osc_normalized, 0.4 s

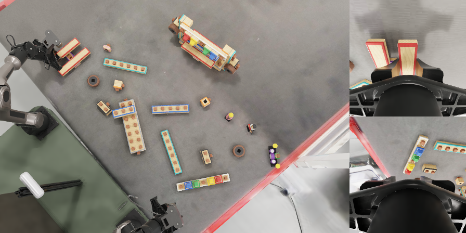R 197 -348 214, 55 -12 -83, 23 97 1, 44. L 246 462 47, 32 -1 -95, 1 100 -1, 31. Camera 304 -226 1498, 10 10 -99, 74 -68 0

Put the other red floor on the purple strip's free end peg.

[0.000, 0.000, 0.000, 0.000, 0.000, 0.000, -0.04, -0.012, 0.007, -0.032, -0.010, -0.007, -0.007, 0.60]
